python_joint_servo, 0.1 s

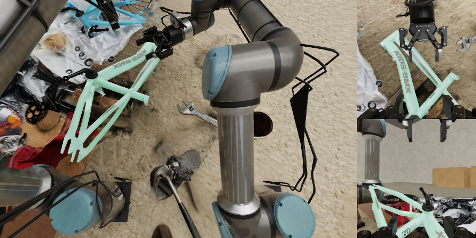R joints 99 -34 49 -14 -24 0, 558 167 219, -54 84 0, 84 54 -1, 76. L joints 68 -85 80 -85 -90 -143, 539 226 374, 0 0 -100, -86 -51 0, 65. Camera 86 7 762, 33 2 -94, 2 -100 -1
right.servo_j([1.726, -0.597, 0.850, -0.253, -0.420, 0.004])
right.gripper.move(0.076)
left.servo_j([1.188, -1.488, 1.399, -1.486, -1.568, -2.487])
left.gripper.move(0.065)

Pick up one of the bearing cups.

right.gripper.move(0.075)
left.servo_j([1.227, -1.446, 1.407, -1.535, -1.569, -2.309])
